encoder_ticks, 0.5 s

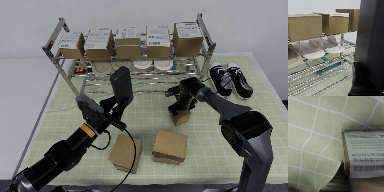R joints 20 119 -87 1 63 0, 382 -154 53, -2 0 -100, 35 -94 -1, 66. L joints -39 56 -34 1 -19 0, 276 92 336, 80 -61 -1, -61 -80 0, 24. Camera -5 7 749, 58 3 -82, 0 -100 -3
2277,3397,1053,2062,2762,2047,66,1608,2687,1661,2054,1836,2045,24

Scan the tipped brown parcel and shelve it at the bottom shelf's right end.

2280,3263,1196,2059,2577,2046,48,1608,2687,1661,2054,1836,2045,0
